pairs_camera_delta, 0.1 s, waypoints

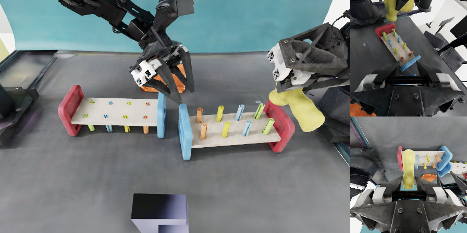R 207 -53 355, -7 35 93, -99 5 -9, 37. L 20 -50 428, 60 79 9, -49 46 -74, 54. Camera 398, 2 -72 -70

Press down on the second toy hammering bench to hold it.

R: position x=+2 y=+1 z=+2 rotation rx=+0.7 ry=+0.2 rz=-0.1 grip=-37 | L: position x=-4 y=+4 z=+0 rotation rx=-0.1 ry=-0.1 rz=+0.6 grip=+1
